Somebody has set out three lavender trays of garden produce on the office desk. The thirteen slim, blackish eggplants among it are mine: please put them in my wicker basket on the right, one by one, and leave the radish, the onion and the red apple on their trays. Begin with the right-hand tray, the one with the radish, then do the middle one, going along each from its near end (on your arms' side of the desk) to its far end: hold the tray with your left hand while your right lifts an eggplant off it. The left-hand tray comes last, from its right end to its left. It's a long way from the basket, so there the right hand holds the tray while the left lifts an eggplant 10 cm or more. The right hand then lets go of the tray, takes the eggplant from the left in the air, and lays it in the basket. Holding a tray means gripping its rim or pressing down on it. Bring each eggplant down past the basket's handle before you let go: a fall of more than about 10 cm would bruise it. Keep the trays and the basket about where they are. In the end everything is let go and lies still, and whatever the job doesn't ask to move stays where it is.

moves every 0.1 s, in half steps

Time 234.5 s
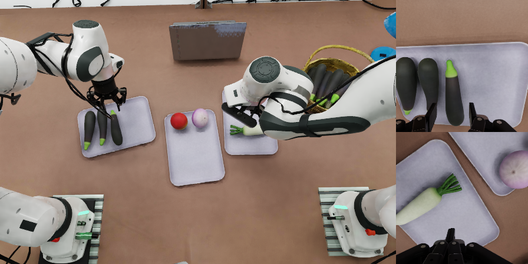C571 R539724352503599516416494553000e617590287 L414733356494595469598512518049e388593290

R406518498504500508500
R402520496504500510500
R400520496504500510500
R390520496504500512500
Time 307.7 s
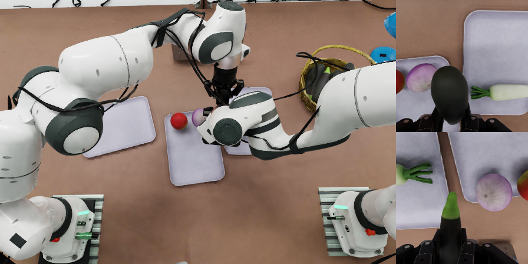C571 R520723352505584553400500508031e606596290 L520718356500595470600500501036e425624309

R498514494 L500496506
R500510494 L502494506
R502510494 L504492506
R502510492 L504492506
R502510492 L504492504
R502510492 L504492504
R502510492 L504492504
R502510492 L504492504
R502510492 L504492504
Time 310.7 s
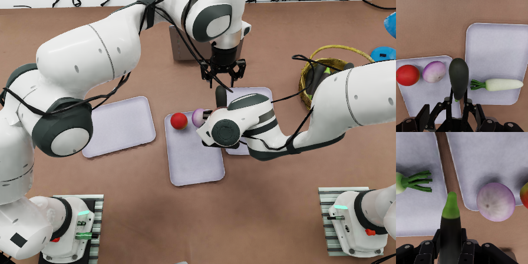C571 R519728351505586551400502508031e605597292 L517696361502596474600499503068e423619307

R527460515500504502490 L512494512494502502500
R557456520496506504490 L520526511494504502500
R565458522496506502490 L522552505492504504500
R587458523494504502490 L520566499492504504500
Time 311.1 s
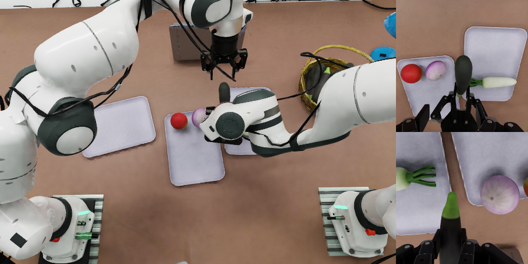C571 R523726353506587549401500511031e608595291 L518689364503596473600498503068e424622308

R601460520494504502490 L518566495494504504500
R611462516492506502490 L514560493496504504500
R594464512496504502490 L508552490496504506500
R594464512496504502490 L506548488496504506500
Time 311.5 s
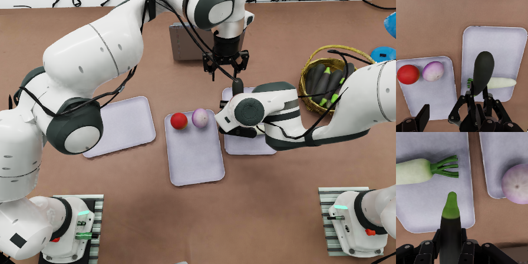C571 R535724357506589546401500514031e614591288 L519692364502596471600498502068e426625309

R596466510494506502490 L504544492498504504500
R606466512492506502490 L504534498
R588466511496504502490 L500518502
R592466513496504502490 L500504508
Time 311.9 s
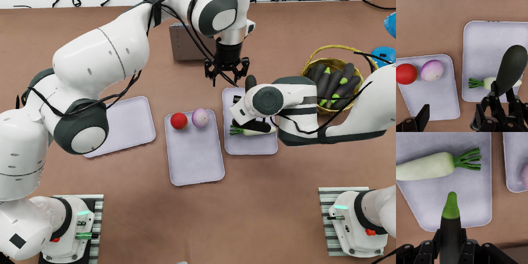C571 R547722359507591541401500517031e620589283 L520698362500595469600500501068e427628310

R596466512494504502490 L498494508
R604466512494506502490 L500494506
R588468511496504502490 L500496504
R590468509496504502490
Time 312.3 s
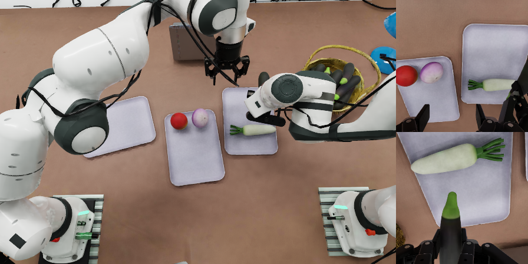C571 R559720361508593537402500520031e624587279 L520697363501596471600500502068e427628310

R594470508496504504490
R602470510494506504490 L496498498
R586470507496504504490 L496498498
R588470507496504502490 L496498498
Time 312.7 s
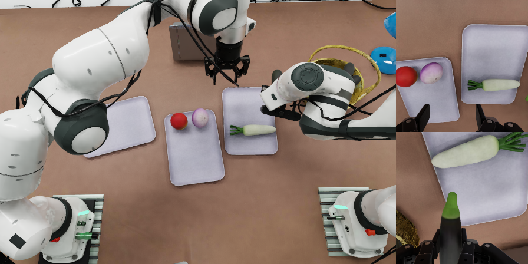C571 R571719363508594533403500523031e628585275 L520697364501596471600500501068e427628310

R590470505496504504490 L496500496
R600470506496506504490 L496502496
R584472505 L496502496
R586472503498504504490 L496502498
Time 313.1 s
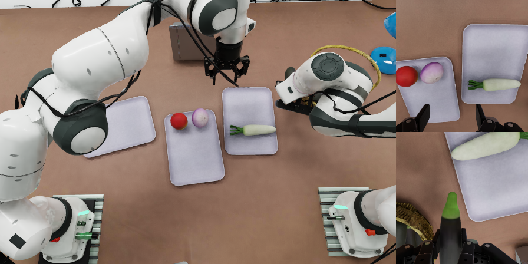C571 R583718365508595529403500526031e632584271 L520697363500596471600500501068e427627309

R588472503496504504490
R598470506494504504490
R582472505496504502490
R584474505496504502490
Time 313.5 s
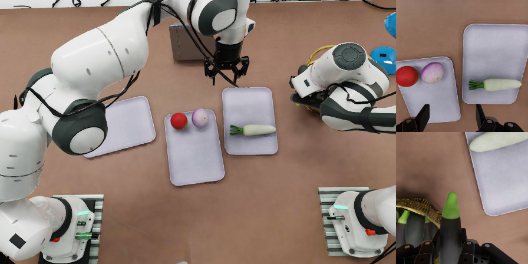C571 R595716367508596526404500529031e635584269 L520697363500596471600500501068e427627309

R586478503494506502490
R598480506492506502490
R582480503494504502490
R582484507494504502490
